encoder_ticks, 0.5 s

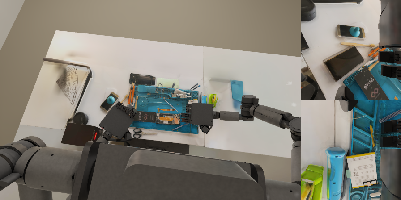R joints 159 -67 -46 57 -149 -50 23, 290 -221 38, 9 -31 -95, -70 -69 16, 71, tips -106 -35 153, -140 -108 148, -121 -131 149, -52 -80 42, -35 -101 41. L joints -25 -99 -73 112 -141 -32 11, 209 220 151, 7 26 -96, 96 23 13, 76, tips -107 43 150, -142 125 146, -117 143 148, -47 84 40, -29 104 40. Camera 87 50 1035, 29 4 -96, 14 -99 0
3857,1289,1526,2692,356,1481,2313,71,-106,-35,153,-140,-108,148,-121,-131,149,-52,-80,42,-35,-101,41,1769,923,1219,3321,445,1678,2178,76,-107,43,150,-142,125,146,-117,143,148,-47,84,40,-29,104,40

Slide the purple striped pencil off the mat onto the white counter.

3854,1328,1530,2793,366,1540,2258,70,-106,-35,153,-140,-108,149,-120,-131,148,-52,-80,42,-35,-102,40,1769,923,1219,3321,445,1678,2178,75,-107,43,150,-142,125,146,-117,143,148,-47,84,40,-29,104,40
